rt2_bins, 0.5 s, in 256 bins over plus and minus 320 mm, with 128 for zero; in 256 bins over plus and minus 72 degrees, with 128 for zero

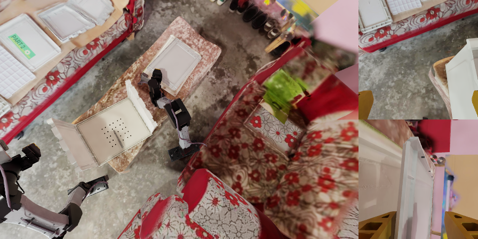R 546 -310 74, 87 -40 -29, 23 -20 95, 43. L 253 381 393, 65 9 -75, 14 -99 0, 94. Camera 78 -73 1180, 11 -23 -97, -36 -91 18

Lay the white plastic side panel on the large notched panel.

0 129 126 124 152 146 130 82 128 128 128 128 128 128 0
